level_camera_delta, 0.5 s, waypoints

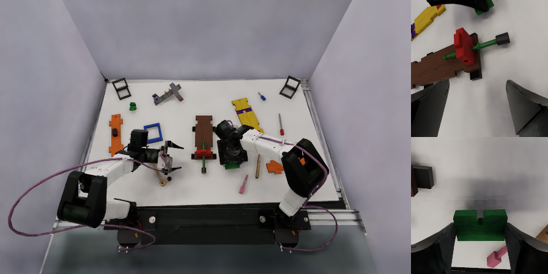R 107 919 420, -2 97 24, 99 -1 13, 63. L -114 864 416, 95 30 6, -9 46 -88, 78. Camera 961, -1 86 51, 100 1 0

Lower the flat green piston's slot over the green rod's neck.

R497488504501500501459 L500500500500500500501
